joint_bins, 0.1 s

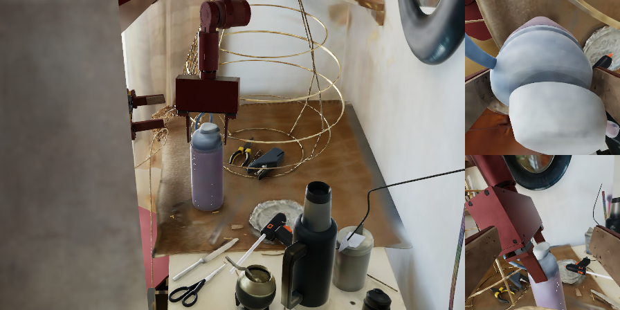R joints -123 115 71 -123 108 57 -141, 190 -56 282, 82 56 13, 58 -80 -17, 74. L joints -101 116 54 -117 -16 -7 36, 267 21 198, 12 -23 -97, 89 45 0, 74. Camera 1057 -1087 1084, -45 69 -57, 84 54 0

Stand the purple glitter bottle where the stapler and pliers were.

128 128 128 128 128 128 128 255 128 128 128 129 127 127 129 255
